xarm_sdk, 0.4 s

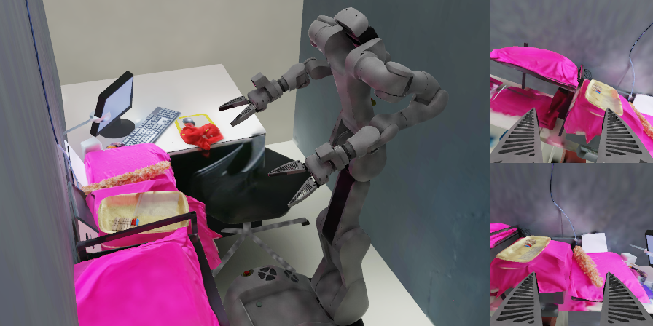R 232 -252 206, 93 2 -36, 2 -100 1, 119. L 230 254 200, 93 -1 -36, 11 -94 32, 119. Base. Camera 861 1533 1276, -30 -77 -56, -93 37 0
right.set_servo_cartesian([231.6, -252.2, 206.4, 178.3, -69.1, 2.9])
right.set_gripper_position(845)
left.set_servo_cartesian([230.4, 254.2, 200.2, 138.5, -61.4, 44.3])
left.set_gripper_position(841)
base.move(0.0, 0.0, 0.0)

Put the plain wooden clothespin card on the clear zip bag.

right.set_gripper_position(843)
base.move(15.3, -13.5, 0.0)
